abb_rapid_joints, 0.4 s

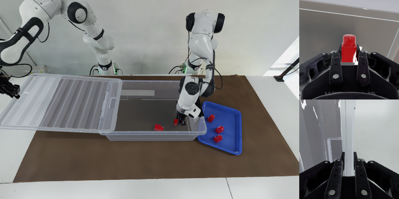R joints -19 15 -19 -92 4 109 -35, 535 -786 217, 1 -3 -100, -4 -100 3, 20. L joints -41 28 17 -101 -11 129 -112, 608 162 24, 0 0 -100, 100 9 0, 32. Camera 1050 -68 864, -60 4 -80, 3 100 3
T_ROB_R: MoveAbsJ [-19.3,15.2,-18.8,-92.1,3.6,109.2,-34.7], vmax, fine, tool0;
T_ROB_R: g_MoveTo 20.5;
T_ROB_L: MoveAbsJ [-41.5,28.1,16.5,-101.1,-10.8,128.6,-111.7], vmax, fine, tool0;
T_ROB_L: g_MoveTo 32.4;

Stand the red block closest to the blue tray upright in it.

T_ROB_R: g_MoveTo 0.0;
T_ROB_L: MoveAbsJ [-41.4,28.6,16.5,-100.3,-10.8,128.4,-111.7], vmax, fine, tool0;
T_ROB_L: g_MoveTo 0.0;
